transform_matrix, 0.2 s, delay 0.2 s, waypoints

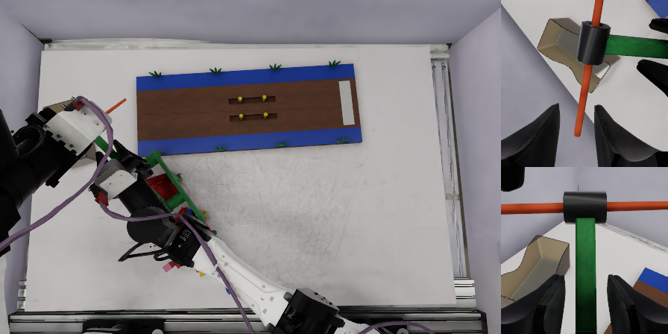R 424 269 226, 79 61 10, 61 -79 2, 33. L 425 316 307, 63 -2 -78, -59 -66 -46, 23. Camera 310 -6 841, 13 -1 -99, 0 -100 1
right matrix: -0.089 0.611 0.787 0.424 -0.050 -0.791 0.609 0.269 0.995 0.015 0.101 0.226; gripper: 0.033
left matrix: 0.508 -0.591 0.627 0.425 -0.750 -0.661 -0.015 0.316 0.423 -0.463 -0.779 0.307; gripper: 0.023

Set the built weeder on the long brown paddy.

right matrix: -0.086 0.610 0.788 0.414 -0.041 -0.792 0.609 0.259 0.995 0.020 0.093 0.251; gripper: 0.041
left matrix: 0.373 -0.388 0.843 0.405 -0.368 -0.895 -0.250 0.296 0.852 -0.217 -0.477 0.377; gripper: 0.024
